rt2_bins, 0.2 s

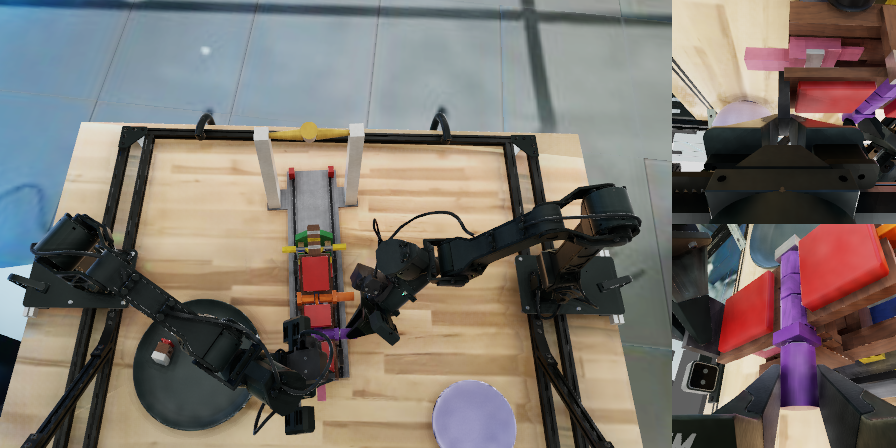R -112 -49 97, -53 69 -49, 71 5 -70, 19. L -198 0 121, 2 -71 -70, 100 8 -4, 8. Camera -307 -1 1037, 40 -1 -92, 1 -100 2

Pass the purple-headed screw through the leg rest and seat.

0 128 128 127 126 157 129 234 128 128 128 128 128 128 255
